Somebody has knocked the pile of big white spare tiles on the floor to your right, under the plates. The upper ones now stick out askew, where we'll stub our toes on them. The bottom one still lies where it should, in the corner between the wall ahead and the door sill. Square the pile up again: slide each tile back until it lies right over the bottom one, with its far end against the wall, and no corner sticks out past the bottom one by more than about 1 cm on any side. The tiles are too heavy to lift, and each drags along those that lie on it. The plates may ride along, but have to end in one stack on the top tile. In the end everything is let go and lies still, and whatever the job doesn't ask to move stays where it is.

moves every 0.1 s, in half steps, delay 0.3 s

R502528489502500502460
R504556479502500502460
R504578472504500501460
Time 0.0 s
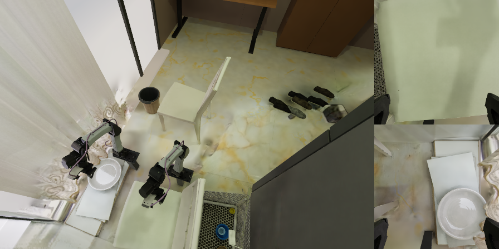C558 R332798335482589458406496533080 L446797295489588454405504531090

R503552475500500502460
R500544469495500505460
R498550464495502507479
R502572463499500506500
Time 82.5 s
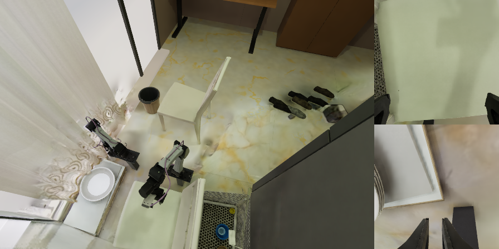C558 R328920413495595470555527579012 L446797295489588454405504531089

R499580496491488524500
R489584498496492528500
R479588507498496531500
R482576512504496526500
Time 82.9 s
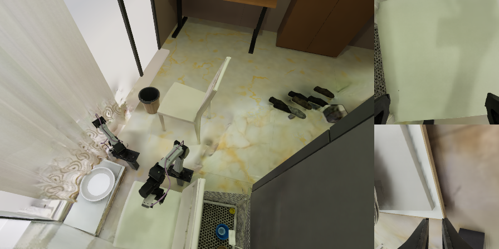C558 R328931411484589457549545574012 L446797295489588454405504531089

R490566510506496517500
R491560508508496510500
R495564507511496504500
R503562503512496497500
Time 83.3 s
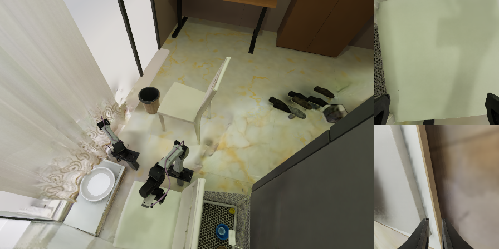C558 R324943409471582451542557571012 L446797295489588454405504531089

R507550503511496494500
R506536507513496493500
R506524507510498492500
R507520503510498492500
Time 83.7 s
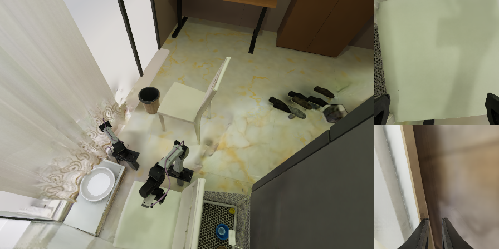C558 R323950408467580451538559571012 L446797295489588454405504531089

R508522500510498490500
R511522496508498490500
R513522493506500490500
R516522490506500489500
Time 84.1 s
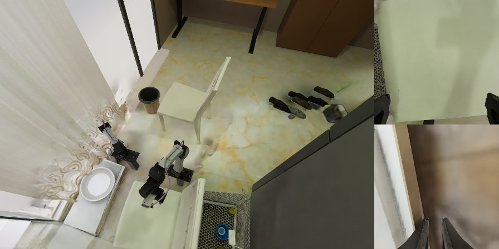C558 R321951408466581452537558572012 L446797295489588454405504531089

R518522488504500489500
R518522488504498489500
R520522490502500489500
R520522490502500489500
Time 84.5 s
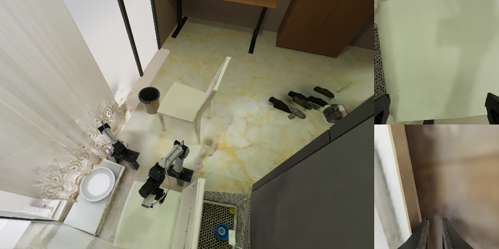C558 R320953408466582454537557573012 L446797295489588454405504531089

R521522491502498489500
R521522493501498487500
R523522493503498487500
R523518495503498487500
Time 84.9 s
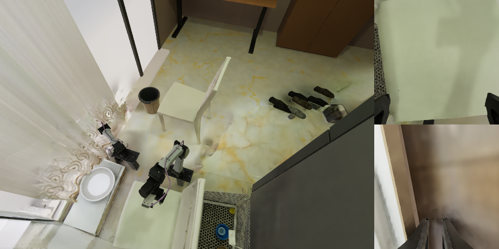C558 R320955407465582454537557573012 L446797295489588454405504531089

R523516495503498487500
R523516495503498487500
R523516495503498487500
R523514495503498487500
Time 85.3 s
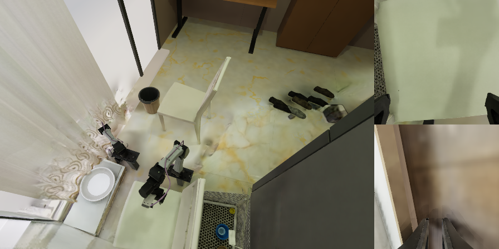C558 R320955407465581453537558572011 L446797295489588454405504531089

R523514495503498487500
R522514495503498487500
R522514495503498487500
R522514495503498487500
R522514495503498487500
R522514495504498489500
R522514495504498489500
R522514495504498489500
R522514495504498489500
R522514495503498487500
R522514495503498487500
R512512487501496496500
R502510479497494505500
R503512475497494505500
R504514471497492505500
R503516467497492505507
R504518462495490505507
R504520460495488507510
R505522456495488507509
R503520456495490505512
R503520456495492503511
R501520457495494503513
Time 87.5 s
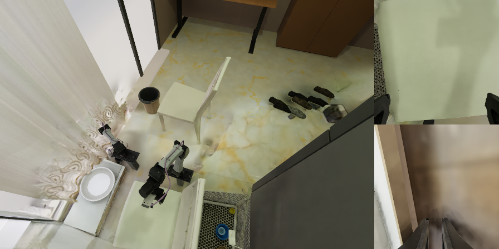C558 R320955407464581453534558574012 L446797295489588454405504531089

R501520459494496501511
R501520459494496501514
R499520459494496499512
R499520459496496501514
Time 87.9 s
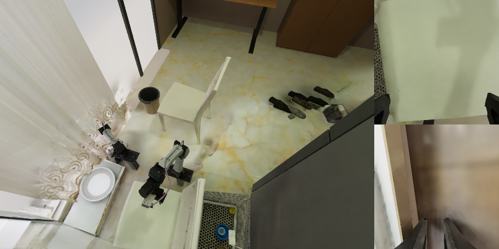C558 R320955406464580453533559574017 L446797295489588454405504531089

R500520461496496499511
R498520462496496499513
R498520462496496499512
R496520462496496499514
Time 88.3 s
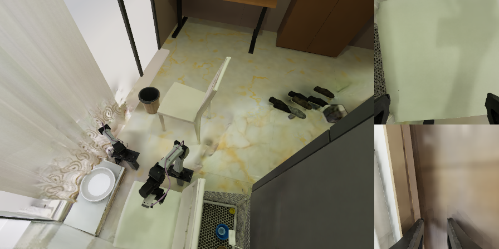C558 R319954406463580452532559574022 L446797295489588454405504531089

R496520464496496499513
R494520464494496499514
R500500500500500500511
R500500500500500500507
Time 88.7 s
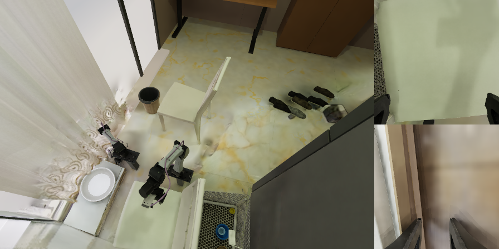C558 R319954406463580453531558575029 L446797295489588454405504531089

R504508499
R513514501
R512504510500500500500
R514496519500502500500
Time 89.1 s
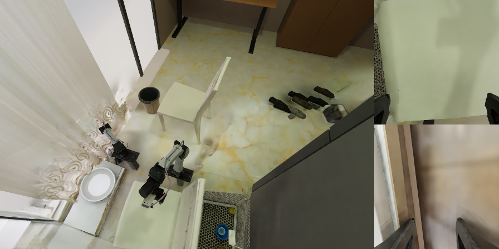C558 R320953407461580454533559574037 L446797295489588454405504531089

R504498518499514496484
R489500517497524495482
R473502516495532497490
R465500518496534501500
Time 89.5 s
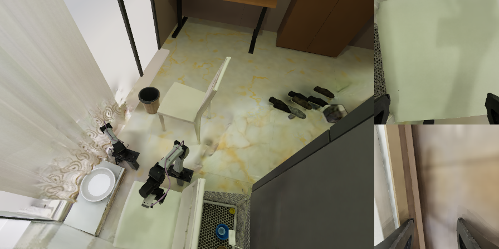C558 R321953408460578452534561571032 L446797295489588454405504531089

R461498521497532505500
R464492524500524508500
R464492524502522508500
R462494524502522508500
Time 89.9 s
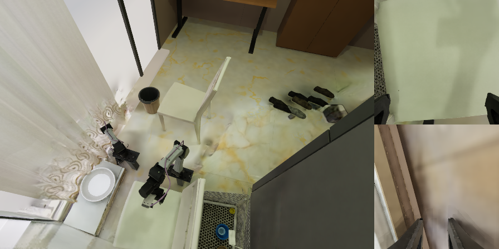C558 R320954407458578454547563562022 L446797295489588454405504531089

R462494523500524508500
R462494523502524508500
R469494525504518509500
R473494526508512509500
